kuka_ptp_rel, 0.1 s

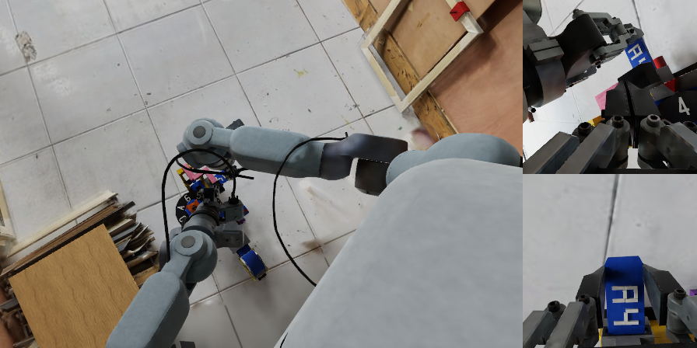R joints -44 74 -1 73 109 42 84, 422 -212 65, -2 -14 -99, -95 30 -2, 31. L joints 18 -64 67 -91 34 19 21, 402 -141 156, 37 -60 -71, -44 57 -70, 2. Camera 124 44 1181, 19 -26 -95, -80 -60 0

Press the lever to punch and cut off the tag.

R: PTP_REL {A1 -0.06, A2 -0.04, A3 0.07, A4 0.04, A5 0.01, A6 -0.05, A7 -0.01}
R: GRIP(0.0)
L: PTP_REL {A1 0.39, A2 -0.27, A3 0.14, A4 0.90, A5 0.11, A6 -0.31, A7 -0.58}
L: GRIP(2.6)
